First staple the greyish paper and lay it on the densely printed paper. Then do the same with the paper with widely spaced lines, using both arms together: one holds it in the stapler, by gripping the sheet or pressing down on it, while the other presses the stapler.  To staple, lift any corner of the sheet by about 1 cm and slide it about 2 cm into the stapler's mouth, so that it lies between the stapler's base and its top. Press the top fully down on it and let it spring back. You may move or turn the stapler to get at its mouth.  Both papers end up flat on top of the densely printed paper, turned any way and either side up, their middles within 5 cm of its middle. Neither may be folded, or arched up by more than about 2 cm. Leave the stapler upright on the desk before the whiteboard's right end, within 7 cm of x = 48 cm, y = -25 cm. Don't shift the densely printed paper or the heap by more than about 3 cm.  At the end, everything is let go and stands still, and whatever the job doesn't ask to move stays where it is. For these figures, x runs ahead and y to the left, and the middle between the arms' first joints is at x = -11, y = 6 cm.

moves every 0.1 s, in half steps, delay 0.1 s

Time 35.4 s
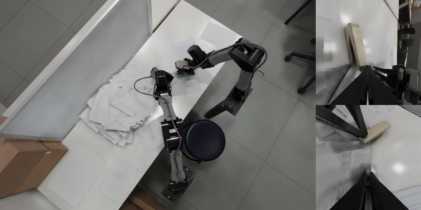C578 R532788366432572488482499598008 L515778363521563575547427549000

L492492502
hold
hold
hold
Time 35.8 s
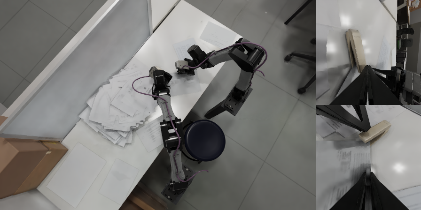C578 R532789366432572488482499598008 L513777363521563575547426548000

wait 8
L502504501
L500512500
L498526499
L498540496
L499552490
L499560483
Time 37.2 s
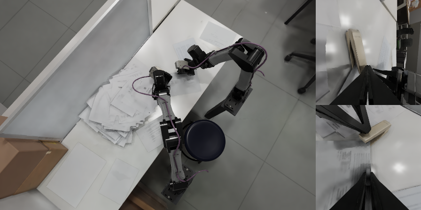C578 R532789366432572488482499598008 L513778363521562576548426548000

L499562478
L498574470
L497574467489500498500
L496580465487500499500
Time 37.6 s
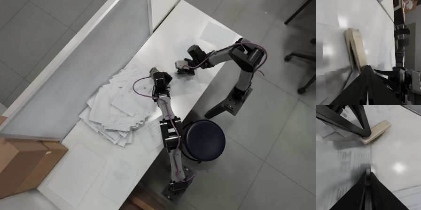C578 R532789366432572488482499598008 L514780364521558579548424543000

L497584463485500498500
L496588462484498499500
L495590459482498498500
L493592458479498499500
